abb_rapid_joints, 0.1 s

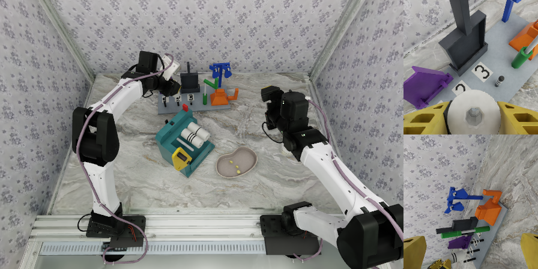R joints 14 65 47 -8 5 78, 371 -230 244, 89 12 -44, -39 -30 -87, 80. L joints -16 119 100 -27 17 20, 534 120 164, 57 -43 -70, -64 -77 -5, 36. Camera -112 -3 855, 50 1 -86, 0 -100 -1
T_ROB_R: MoveAbsJ [13.7,65.0,47.2,-8.3,4.7,78.2], vmax, fine, tool0;
T_ROB_R: g_MoveTo 79.7;
T_ROB_L: MoveAbsJ [-15.7,119.1,99.9,-26.7,16.7,20.2], vmax, fine, tool0;
T_ROB_L: g_MoveTo 35.6;

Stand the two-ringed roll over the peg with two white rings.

T_ROB_R: g_MoveTo 80.2;
T_ROB_L: MoveAbsJ [-16.1,120.9,99.8,-26.5,16.7,20.4], vmax, fine, tool0;
T_ROB_L: g_MoveTo 0.0;
